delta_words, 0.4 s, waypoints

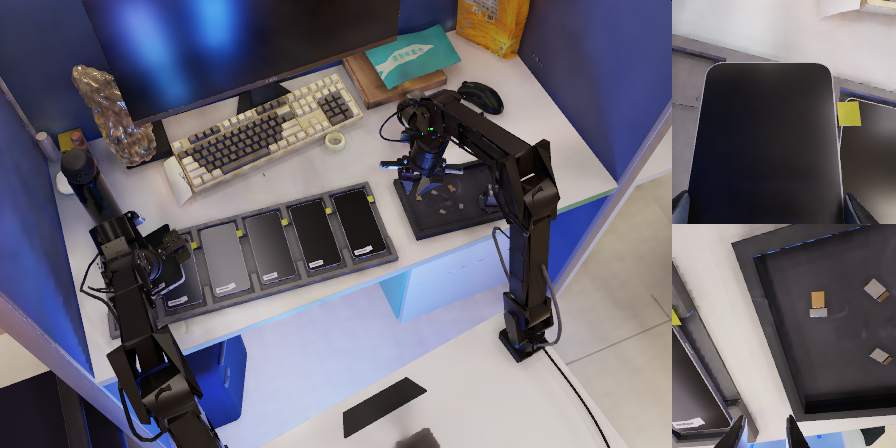R 155 1119 755, -14 99 -8, 99 14 0, 20. L -355 1112 590, -1 81 58, 86 -28 41, 76. Camera 1209, -1 86 52, 100 1 0

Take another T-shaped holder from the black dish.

R right 18 down 38 away 26 tipaway 5 ccw 4 tipright 6 open 1 L left 49 down 30 near 12 tipaway 4 cw 4 tipleft 14 close 14
